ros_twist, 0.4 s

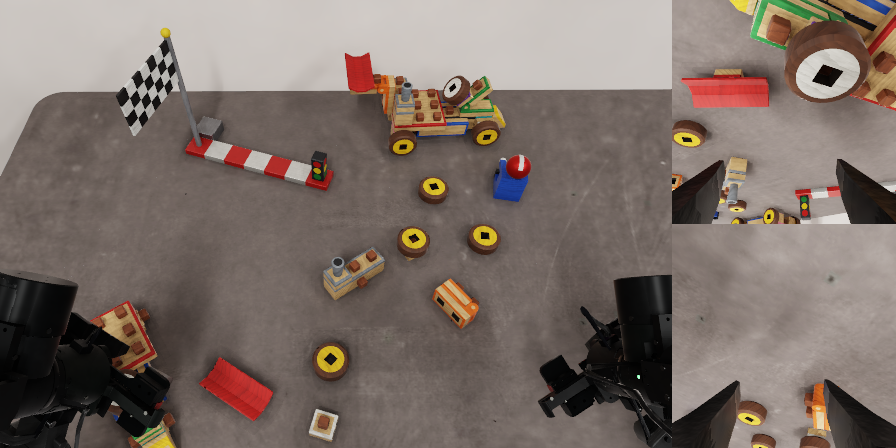R 238 -308 107, 42 -1 -91, -43 88 -21, 49. L 232 202 154, 39 -28 -88, 58 82 0, 65. Camera 19 -5 714, 58 -3 -81, -4 -100 0

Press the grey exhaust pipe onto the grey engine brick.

right_twist: {linear: {x: 0.000, y: 0.000, z: 0.000}, angular: {x: 0.00, y: 0.00, z: 0.00}}
right_gripper: {position: 0.050}
left_twist: {linear: {x: 0.070, y: -0.093, z: 0.001}, angular: {x: 0.00, y: 0.00, z: -0.19}}
left_gripper: {position: 0.059}
